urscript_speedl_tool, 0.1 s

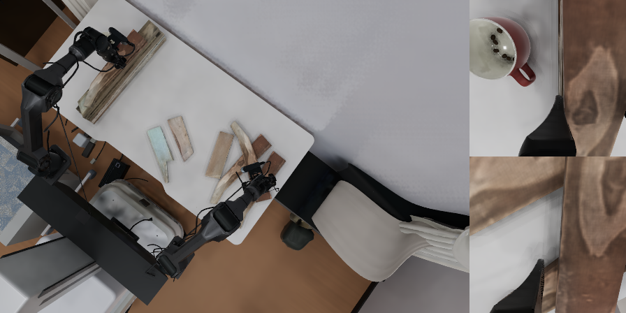R 103 1418 -5, 1 100 -1, 95 -1 31, 92. L -493 1297 505, -1 100 2, 79 2 -61, 60. Camera 1443, 0 100 8, 100 0 0

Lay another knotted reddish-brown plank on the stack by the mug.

speedl(in_tool([0.000, 0.000, 0.000, 0.00, 0.00, 0.00]), a=5) # right
rq_move(124) # right
speedl(in_tool([0.002, 0.000, -0.005, 0.00, 0.00, 0.00]), a=5) # left
rq_move(40) # left
